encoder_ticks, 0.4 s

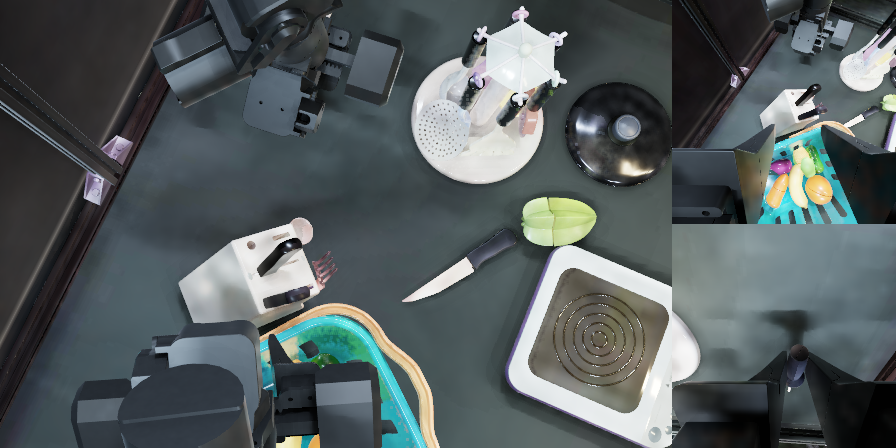R joints -19 124 98 -72 8 -47, 276 -199 45, -1 -20 -98, 100 7 -2, 13. L joints 9 93 91 -51 2 2, 203 86 237, 27 -53 -80, -89 -45 0, 43. Camera 144 57 796, 5 -15 -99, -92 -38 1
1826,3463,3165,1223,2134,1515,13,2156,3108,3082,1467,2066,2073,43

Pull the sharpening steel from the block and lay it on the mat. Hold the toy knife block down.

1828,3474,3160,1236,2131,1520,7,2156,3108,3082,1467,2066,2073,42
